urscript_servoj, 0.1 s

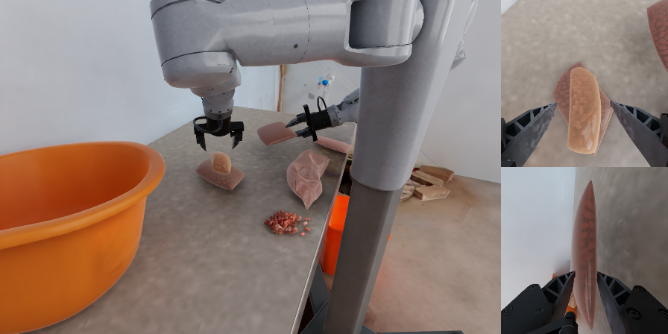R joints -81 -19 31 -110 140 -2 14, 387 -138 97, 69 63 -36, -27 -24 -93, 28. L joints 6 -27 18 -111 -95 43 17, 420 174 114, 34 -24 -91, -59 -81 -1, 82. Camera -205 701 486, 60 -64 -47, -73 -68 0
servoj([-1.4114, -0.3349, 0.5484, -1.9119, 2.4514, -0.0346, 0.2363]) # right
rq_move(169) # right
servoj([0.0967, -0.4640, 0.3138, -1.9375, -1.6645, 0.7554, 0.2999]) # left
rq_move(3) # left

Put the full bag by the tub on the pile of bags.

rq_move(255) # right
servoj([0.1506, -0.5244, 0.3381, -1.8674, -1.6319, 0.6971, 0.2857]) # left
rq_move(0) # left
